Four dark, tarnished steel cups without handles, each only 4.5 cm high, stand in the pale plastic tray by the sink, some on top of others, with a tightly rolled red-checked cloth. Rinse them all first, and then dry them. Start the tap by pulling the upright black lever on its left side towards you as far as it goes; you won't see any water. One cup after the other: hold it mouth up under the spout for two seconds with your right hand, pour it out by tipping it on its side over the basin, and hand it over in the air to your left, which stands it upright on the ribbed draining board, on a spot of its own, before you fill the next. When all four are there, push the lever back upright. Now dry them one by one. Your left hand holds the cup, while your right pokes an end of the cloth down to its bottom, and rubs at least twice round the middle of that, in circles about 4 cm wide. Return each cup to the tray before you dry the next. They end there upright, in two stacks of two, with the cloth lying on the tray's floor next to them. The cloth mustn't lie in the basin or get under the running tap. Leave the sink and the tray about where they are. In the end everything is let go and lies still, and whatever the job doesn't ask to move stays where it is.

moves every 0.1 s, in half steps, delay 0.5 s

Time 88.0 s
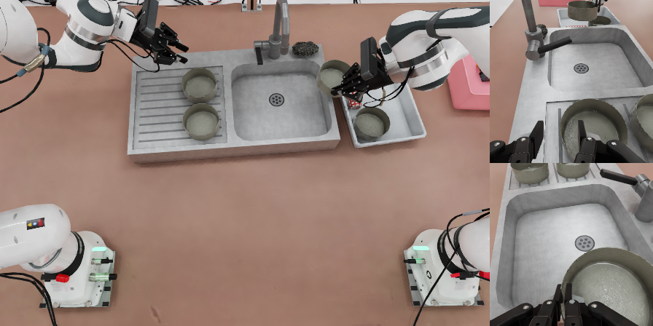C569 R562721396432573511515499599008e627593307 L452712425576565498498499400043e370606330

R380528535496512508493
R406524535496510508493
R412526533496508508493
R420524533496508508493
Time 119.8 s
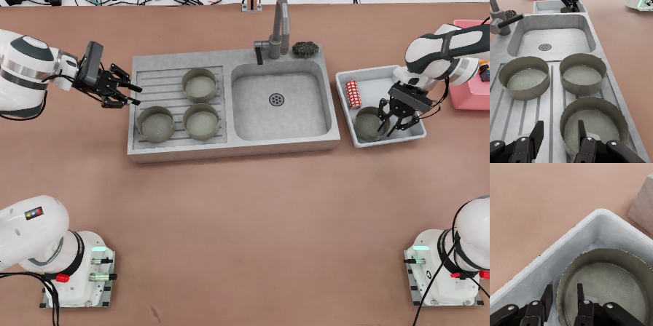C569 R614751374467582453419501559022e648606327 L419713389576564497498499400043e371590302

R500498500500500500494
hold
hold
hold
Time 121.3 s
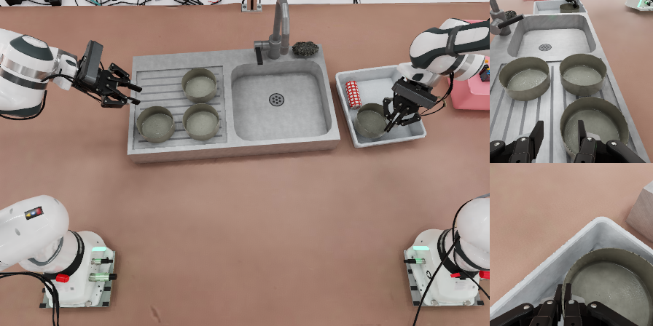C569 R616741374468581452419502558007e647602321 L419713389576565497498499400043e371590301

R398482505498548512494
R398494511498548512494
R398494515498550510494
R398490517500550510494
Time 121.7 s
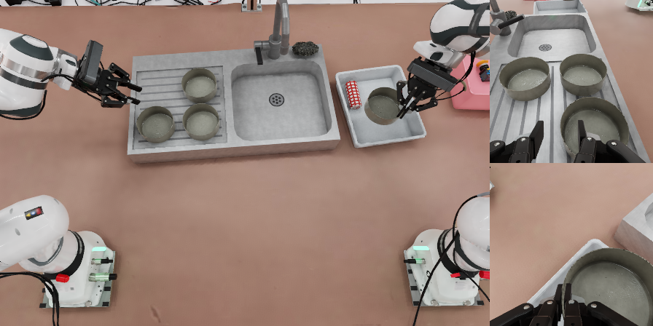C569 R614721375464582456424502565007e643594311 L419713389576565497498499400043e371590301

R396486519500550510494
R396484517502550508494
R398482517502550508494
R400482517500550506494
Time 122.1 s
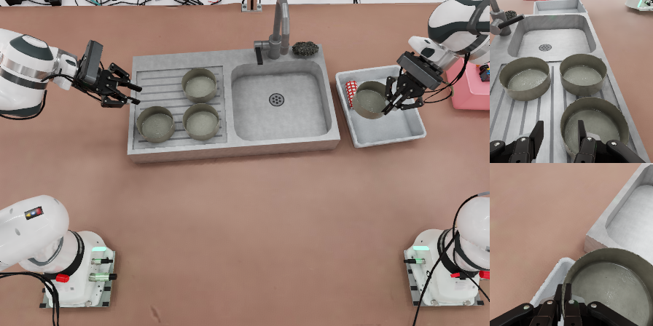C569 R600721376450579464441500581007e641593307 L419713389576565497498499400043e371590301

R402482517500550506494
R402482517500550508494
R402482519500552508494
R404482519500552508494
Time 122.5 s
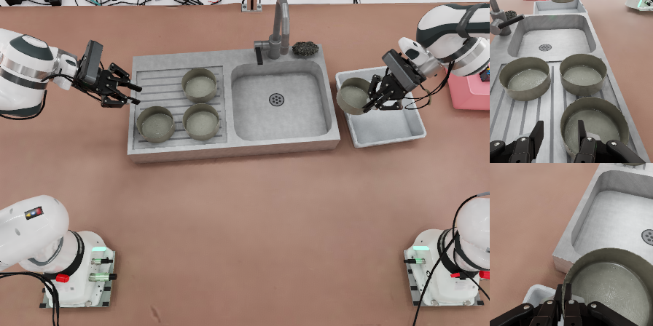C569 R583722380438575478466500594007e638592306 L419713389576565497498499400043e371590301

R404484519500548506494
R404484521500546506494
R404486525500540506494
R402492529500534506494
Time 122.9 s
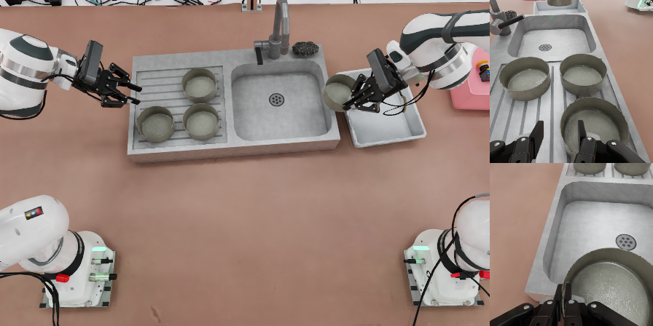C569 R570722382432573492488500599007e634591305 L419713389576565497498499400043e371590301

R402500537500526508494
R396508547500522508494
R392516557498518510494
R393524561498514510494
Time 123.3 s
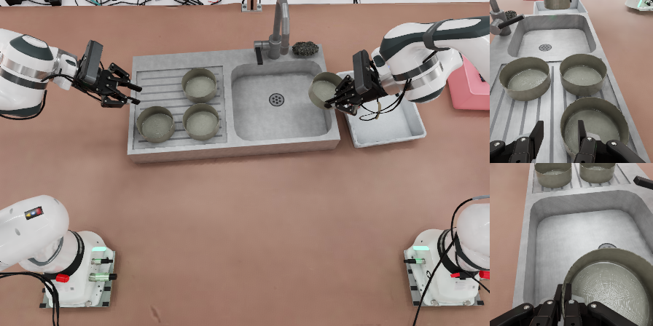C569 R556721385431572508511500599007e631592304 L419713389576565497498499400043e371590301

R416520551498510508494
R424522549498506508494
R430518545498506506494e489546570
R442512539500504506494
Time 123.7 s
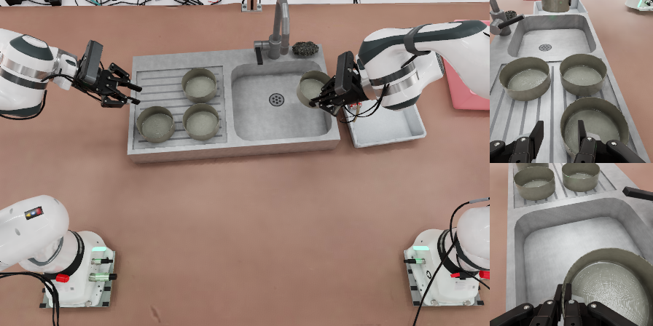C569 R545721387432572516522499598007e627593307 L419713389576565497498499400043e371590301

R444510536
R448510532
R456510528
R458510526
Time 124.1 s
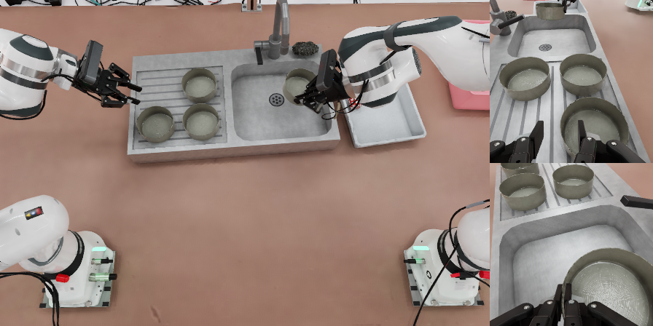C569 R535724392431571517524501597007e626598316 L419713389576565497498499400043e371590301

R460510522
R462510522
R466510520
R468510520
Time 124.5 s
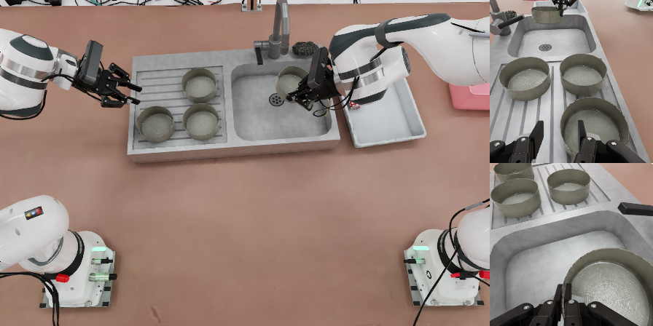C569 R530725395431570517525501597007e625602321 L419713389576565497498499400043e371590301

R468512522
R468512522
R472512520
R478510518
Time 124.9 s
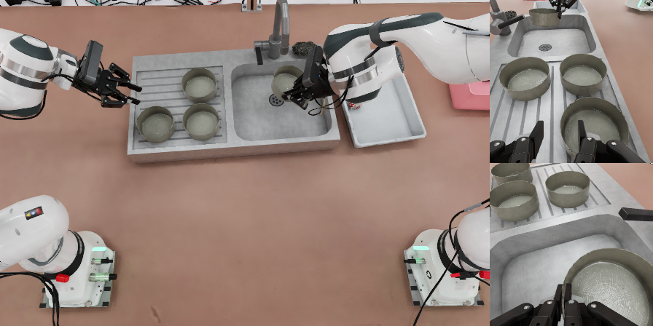C569 R527726396430570517525501597007e624603324 L419713389576565497498499400043e371590301

R482510516
R484508516
R486508514
R486508514
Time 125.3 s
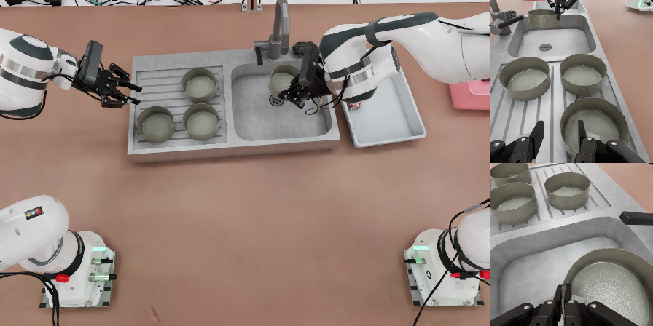C569 R525726397430569517525501597007e624605325 L419713389576565497498499400043e371590301

R486508514
R486508514
R486508514
R486508514
R486508514
R486508512
R490508508
R494504506
hold
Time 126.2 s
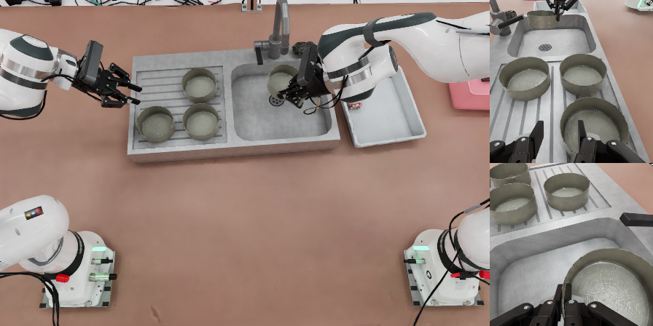C569 R524727397430569517525501597007e623606326 L419713389576564497498499400043e371590301

hold
R504496500
R504496498
R502496498
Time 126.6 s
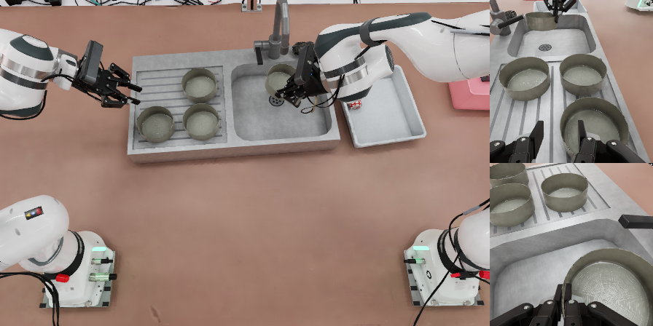C569 R522728398430569517526501597007e622607327 L419713389576564497498499400043e371590301

R502496498
R502496498
R502496498
R504498498
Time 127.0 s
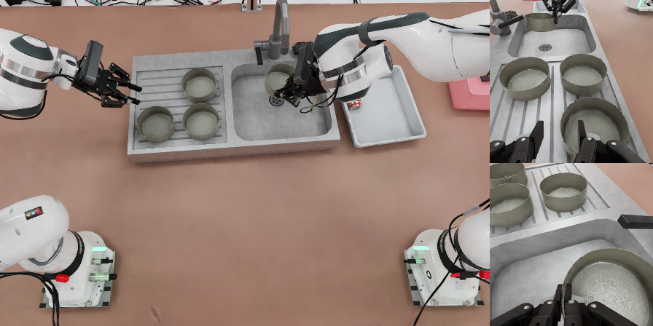C569 R522728399430569518526501597007e622607327 L419713389576564497498499400043e371590301

R504498498
R504498498
R502498498
R502498498
R502498498
R504498498
R504498498
R502496498
R502498498
R502498498
R502498498
R502498498
R502498498
R502498498
R502498498
R504498498
R502498498
R502498498
R502498498
R504498498
R504496498494502500494
R504494496490504502494
R506488494476508506494
R506482492466510510494
R508478490458514514494
R512472490454516514494
R512468490452516514494
R512466490452516516494
R512464492452516516494
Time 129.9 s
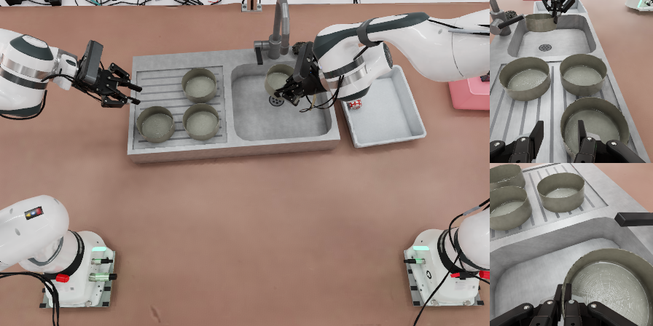C569 R522728399429569514529511595007e622607327 L419713389576564497498499400043e371590301

R512466494450516516494
R512466494450516516494
R510466494450516516494
R508466494450516516494
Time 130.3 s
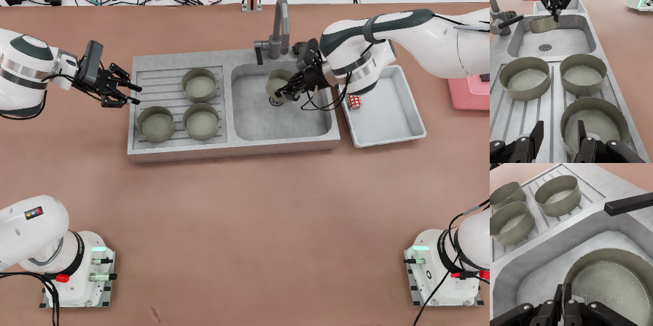C569 R523725398425566503537538585007e624606327 L419713389576564497498499400043e371590301

R508468494450516516494
R506470496450516516494
R506472498450516518494
R504472500450516518494
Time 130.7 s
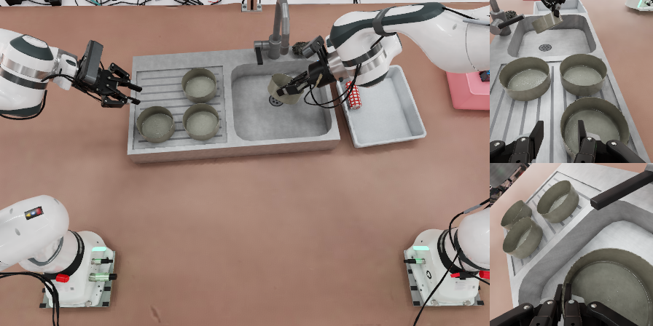C569 R524722397421561495540558571007e626606328 L419713389576564497498499400043e371590301

R502474502450518520494
R500474504448518520494
R498474506448520522494
R496472508448520524494
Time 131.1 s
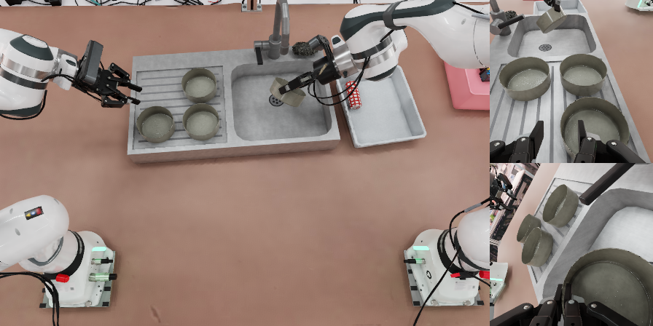C569 R525718396416554488541576551007e629606328 L419713389576564497498499400043e371590301

R496470510448522524494
R496470510448522524494
R498468512448522524494
R498468510448522524494
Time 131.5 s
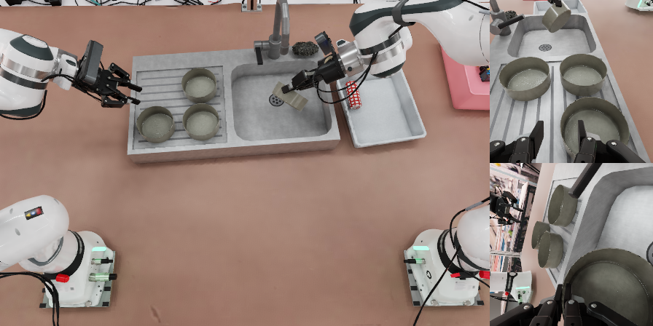C569 R527716394413545483540588527007e631607330 L419713389576564497498499400043e371590301

R498466510448522524494
R500466508448522524494
R500466504448522522494
R502466502450522522494
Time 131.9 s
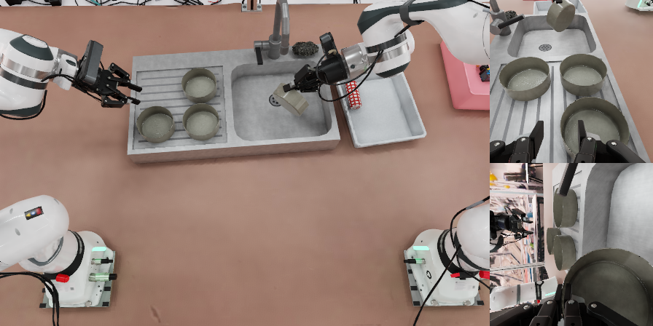C569 R527713394407533482534594497007e634609332 L419713389576564497498499400043e371590301

R502466500450522522494
R502470498460518520494
R502474498468514518494
R500478496484508512494
